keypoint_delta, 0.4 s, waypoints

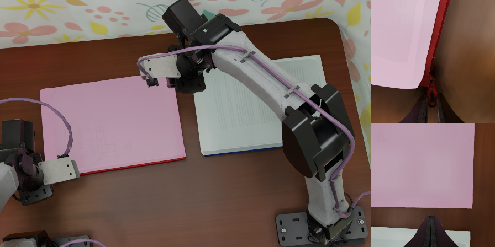R -31 900 329, -41 91 -8, -18 1 98, 0. L -339 1002 116, -7 100 -2, 37 0 -93, 8. Camera 1018, 0 97 25, 100 0 0

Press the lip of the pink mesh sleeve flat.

R495516502501500499501500499 L500498500506500484493499517
